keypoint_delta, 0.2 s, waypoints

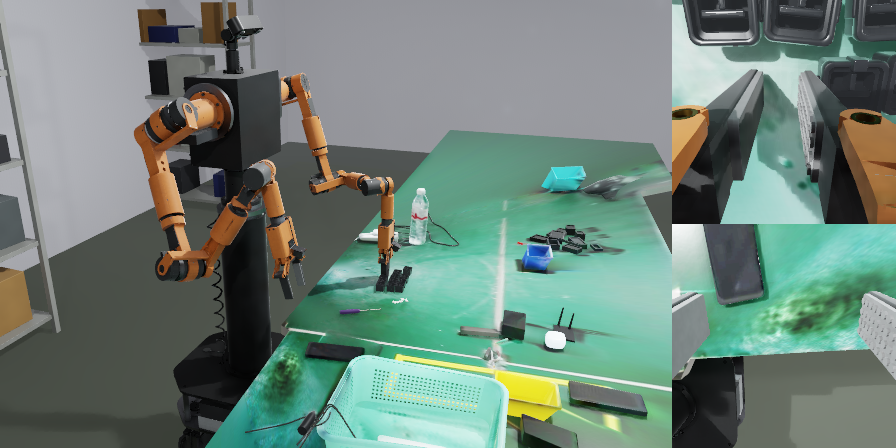R -104 695 1396, 21 97 -7, -33 0 -94, 72. L 173 890 1930, 0 100 0, -35 0 -94, 19. Camera 909, 0 34 94, 100 0 0

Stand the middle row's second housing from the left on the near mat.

R500500500500500500500500500 L495500488499500494502500503
